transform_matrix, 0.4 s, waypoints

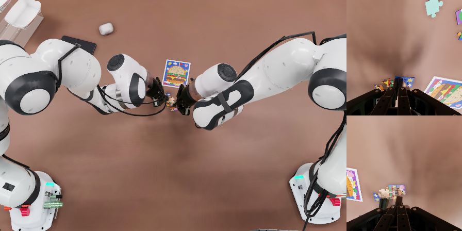R 317 -11 45, 5 43 -90, -100 -2 -7, 0. L 361 30 17, 1 -44 -90, 100 3 -1, 0. Camera -187 17 1302, 34 -1 -94, -3 -100 0
right matrix: 0.051 -0.997 0.055 0.317 -0.904 -0.023 0.427 -0.011 -0.425 -0.071 -0.903 0.045; gripper: 0.000
left matrix: -0.036 0.999 0.005 0.361 0.900 0.035 -0.435 0.030 -0.435 -0.011 -0.900 0.017; gripper: 0.000

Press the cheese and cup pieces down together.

right matrix: 0.094 -0.993 0.065 0.320 -0.904 -0.058 0.424 -0.013 -0.418 -0.099 -0.903 0.032
left matrix: -0.035 0.999 -0.003 0.358 0.906 0.030 -0.422 0.034 -0.422 -0.018 -0.906 0.013
